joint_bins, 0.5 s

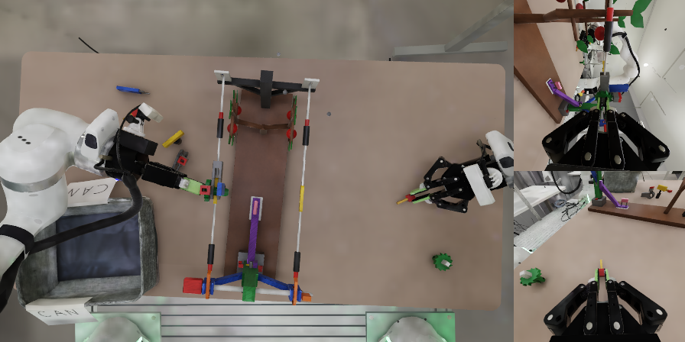R joints -12 15 -4 -125 41 93 -150, 412 -362 39, -34 77 -53, 91 41 1, 15. L joints 11 16 -13 -122 -75 79 51, 440 119 208, -35 -93 3, 0 4 100, 10. Camera 455 -8 852, 2 2 -100, -1 -100 -2

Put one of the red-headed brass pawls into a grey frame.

128 122 127 129 127 123 132 1 128 128 128 128 128 128 128 0
